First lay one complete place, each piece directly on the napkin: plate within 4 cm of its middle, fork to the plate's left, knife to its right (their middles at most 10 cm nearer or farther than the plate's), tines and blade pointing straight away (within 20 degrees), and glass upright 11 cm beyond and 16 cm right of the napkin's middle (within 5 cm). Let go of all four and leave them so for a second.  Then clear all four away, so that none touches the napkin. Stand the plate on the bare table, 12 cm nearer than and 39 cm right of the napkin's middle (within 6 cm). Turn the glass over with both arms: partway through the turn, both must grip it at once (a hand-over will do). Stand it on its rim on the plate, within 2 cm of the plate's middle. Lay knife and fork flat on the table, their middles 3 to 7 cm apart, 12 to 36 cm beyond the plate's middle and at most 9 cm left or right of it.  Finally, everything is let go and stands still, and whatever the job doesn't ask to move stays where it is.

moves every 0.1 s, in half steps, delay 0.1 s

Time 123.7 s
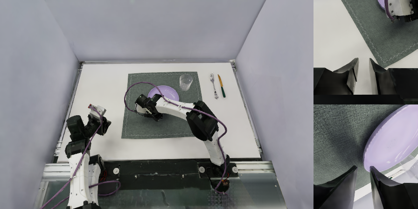C559 R501732374506590543511457589025 L434707348541543581589500455025

R512534510
R511532507
R512526504
R510520503
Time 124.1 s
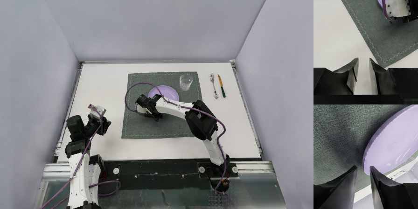C559 R502734375506590543511457589025 L434707348541543581589500455025

R511518502
R511518502
R511518502
R509514501
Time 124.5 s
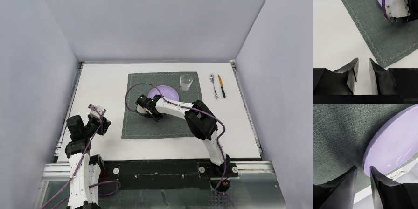C559 R502735375507590543511457589025 L434707348541543581589500455025

R504508500
R497504499
R497504497
hold
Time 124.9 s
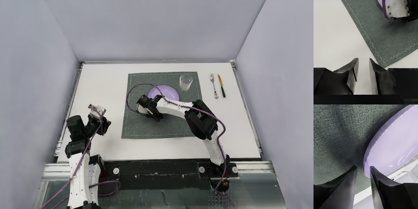C559 R503736375507590543512457589025 L434707348541543581589500455025

hold
hold
hold
R502500499500500500474 L500500500500500500540
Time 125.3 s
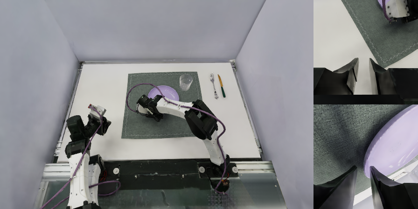C559 R503736375506590542512457590025 L434707348541543581589500455025

R502500499500500500474 L500500500500500500540
R502500499500500500484 L501500502500500500540
L501500502500500500529
L500500500500500500524
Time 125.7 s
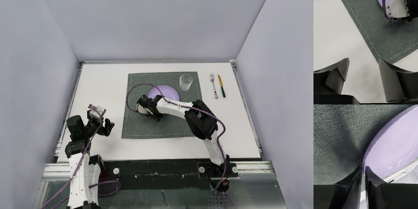C559 R503736375506590542512457590004 L434707348541543581589500455080

L500500500500500500512
hold
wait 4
R503472497 L526500518
R505444496 L549498535500504500500
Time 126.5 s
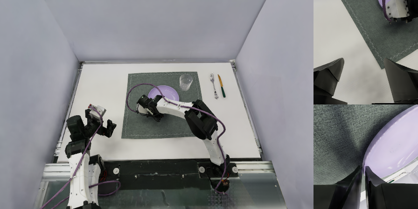C559 R503737375506590542512457590004 L434707348540543581589500455091

R505444496 L548498535
R515428488503504501496 L541498546502494499500
R521416481506506504496 L536492557506486500500
R528402477507508506496 L554488565508490499500
